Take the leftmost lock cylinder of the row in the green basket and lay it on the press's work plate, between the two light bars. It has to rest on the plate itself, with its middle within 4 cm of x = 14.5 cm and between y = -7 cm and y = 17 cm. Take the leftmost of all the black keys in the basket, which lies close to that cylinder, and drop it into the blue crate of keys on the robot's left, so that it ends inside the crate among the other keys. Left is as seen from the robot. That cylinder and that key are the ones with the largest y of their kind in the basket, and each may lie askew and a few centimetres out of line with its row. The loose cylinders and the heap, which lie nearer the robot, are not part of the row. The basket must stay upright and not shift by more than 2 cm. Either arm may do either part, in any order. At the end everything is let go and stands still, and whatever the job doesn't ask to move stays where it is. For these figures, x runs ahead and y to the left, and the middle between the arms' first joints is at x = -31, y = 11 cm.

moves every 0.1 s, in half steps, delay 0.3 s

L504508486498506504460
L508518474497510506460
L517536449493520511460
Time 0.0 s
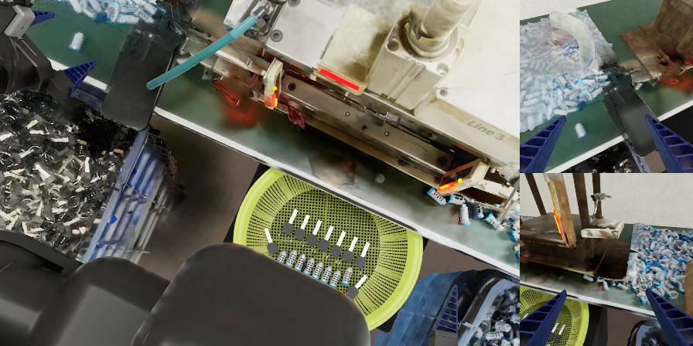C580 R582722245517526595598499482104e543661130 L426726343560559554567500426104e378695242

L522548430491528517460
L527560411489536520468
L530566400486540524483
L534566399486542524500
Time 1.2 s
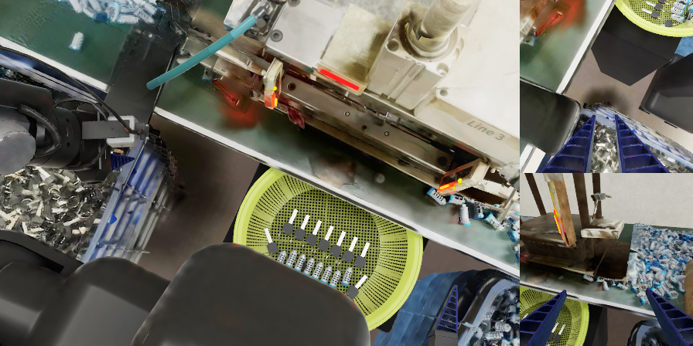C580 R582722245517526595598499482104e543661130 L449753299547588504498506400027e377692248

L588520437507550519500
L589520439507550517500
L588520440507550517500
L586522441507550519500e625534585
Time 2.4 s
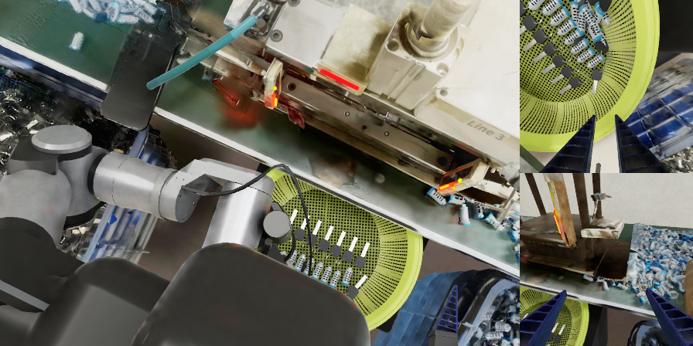C580 R582722245517526595598499482104e543661130 L497770266506600493415501448027e432708284

L517532493506514503500e539484512
L508516498503506501500e522482517
L502504503
hold
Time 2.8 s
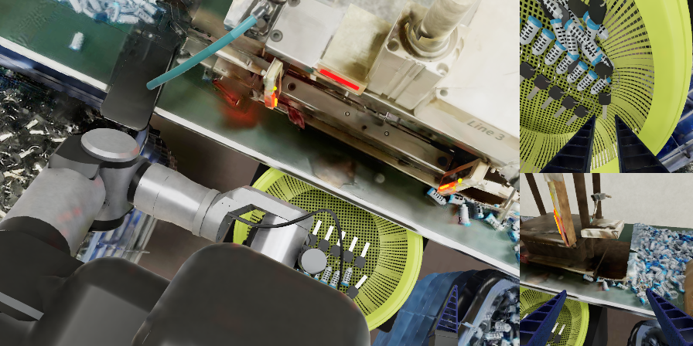C580 R582722245517526595598499482104e543661130 L504781263501600499406500465027e444708284

hold
hold
hold
L500504500
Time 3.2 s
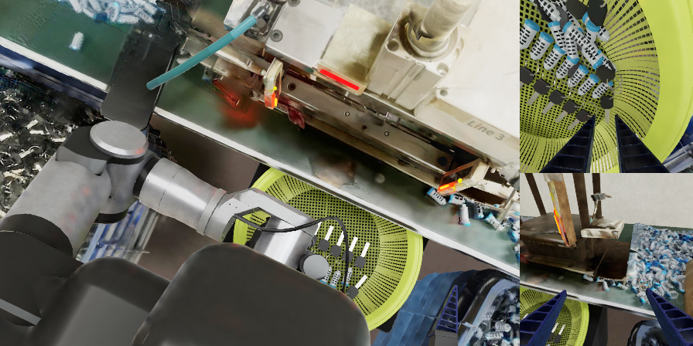C580 R582722245517526595598499482104e543661130 L504782263500600500406500466027e446706285

L499508498
L498510497
L498510497e508490509
L500510496e510488510
L498508501
L496510498
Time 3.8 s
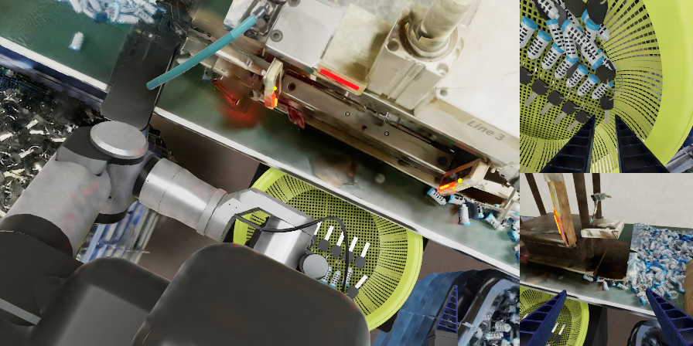C580 R582722245517526595598499482104e543661130 L504784262501600499406500466027e446706286

L498508497
L498510497
L500510496
L500510496e508496502
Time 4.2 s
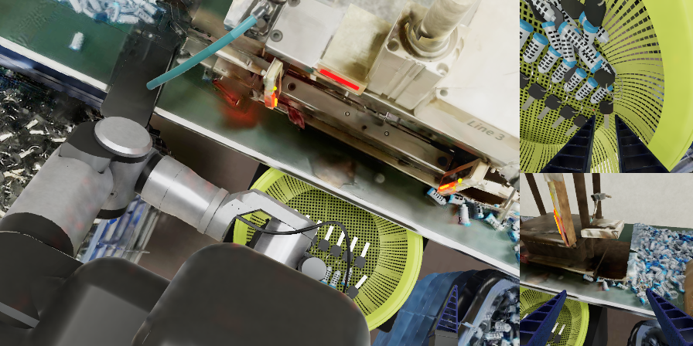C580 R582722245517526595598499482104e543661130 L504785262500600500406500466027e447705287

L500508496e507494505
L500508500
L499510498
L499510498
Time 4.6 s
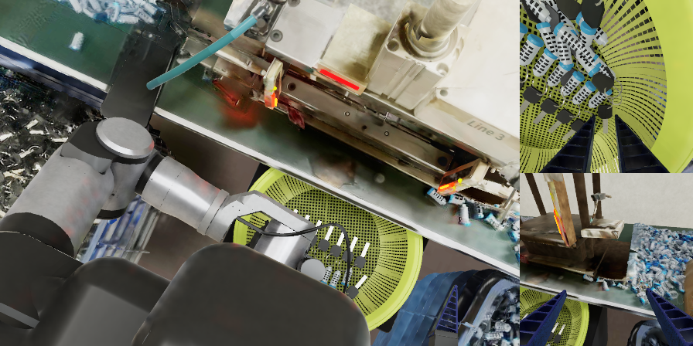C580 R582722245517526595598499482104e543661130 L504787262500600500406500466027e447705287

L501508497
L501508497
L501508497
L498508497
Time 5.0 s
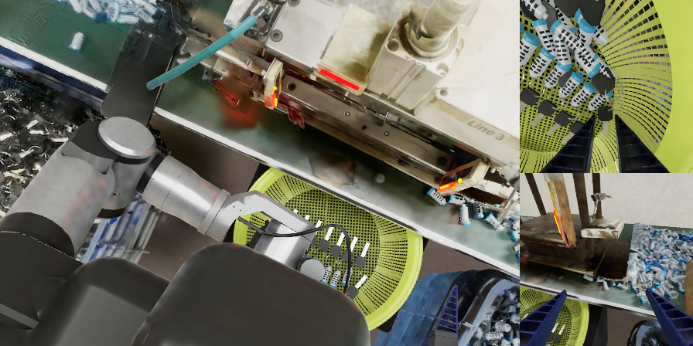C580 R582722245517526595598499482104e543661130 L504789262500600500406500466027e448704287

L498506497
L500506496
L501506497
L500500500
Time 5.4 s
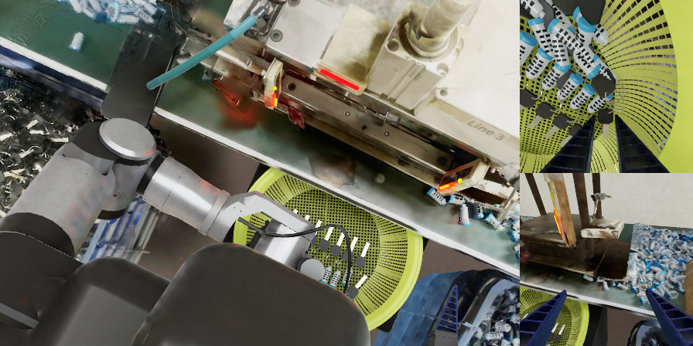C580 R582722245517526595598499482104e543661130 L504790262500600500406500466027e448705286

hold
L500498500
hold
L500500500500500500474
L500500500500500500474
L502500499500500500482
L502500499500500500482
L500500500500500500482
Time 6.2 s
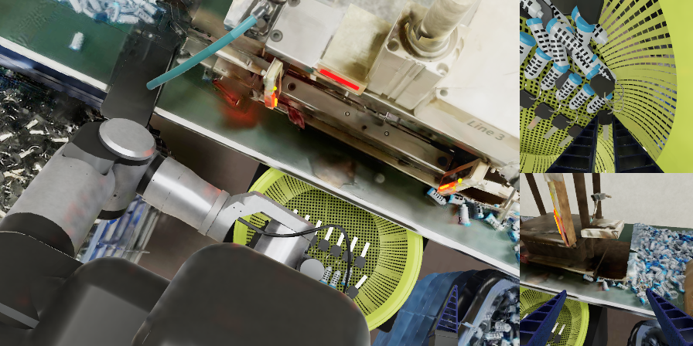C580 R582722245517526595598499482104e543662130 L504790262500600500406500466019e448705286

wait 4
R495514507496500500460 L500482500
R487530514492500502460 L497466499
R474554531488496503460 L497438502
R467574540481496504460 L491418505
R454584545477490504461 L475416512501494497490
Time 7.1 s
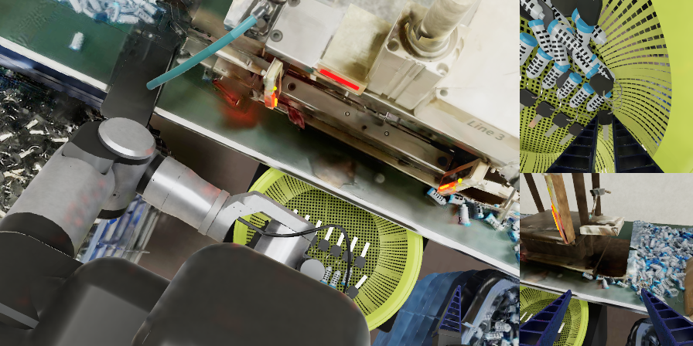C580 R581725246517530594598499482072e546664131 L504787262500600500406500466019e447704288

R444586546473482502477 L454424517502488499490
R436580542470470501492 L423452524500482500490e439462547
R430574536469462499500 L403474528499476498490e413458546
R429566529470458496500 L385496537501474502490
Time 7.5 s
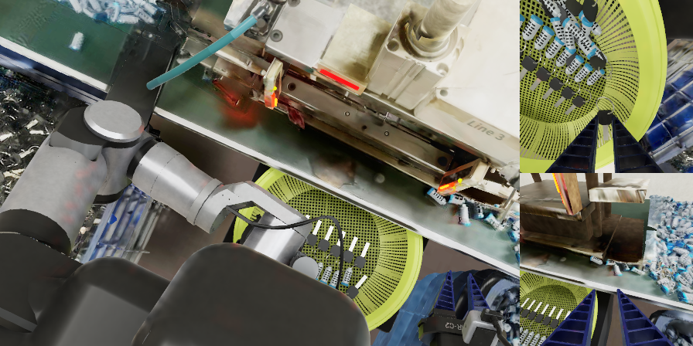C580 R574740253512543589599499487026e557670136 L499773264500600500407500463019e443700292

R427562526470454496500 L382506531498474501490
R431550521473452493500 L378518533498474501490
R436538516478452490500 L381526534500472500490
R436526509481452488500 L384532535500472500490
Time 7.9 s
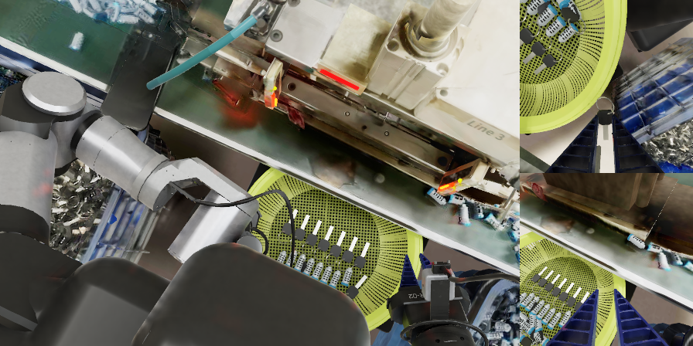C580 R560755260490562578599499514022e580671153 L479769271500600501415500447019e425693299

R439518506482450485500 L384536535498474501490
R440510505484450484500 L382538536498474501490
R439506506487450485500 L381540541499474503490
R438506504485450486500 L381540541499474503490
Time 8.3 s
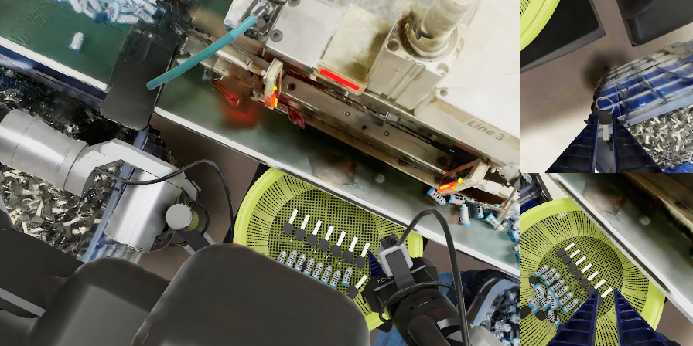C580 R546763262471575559588497548022e595670176 L456774279501600500427501431019e399683296

R438506504485450486500 L379540542501474502490e442452460
R443508505487450485500 L380544540501474502490e455464462
R444508503488450484500 L383546538499472503490
R453510502493450483500 L396560535499476503490
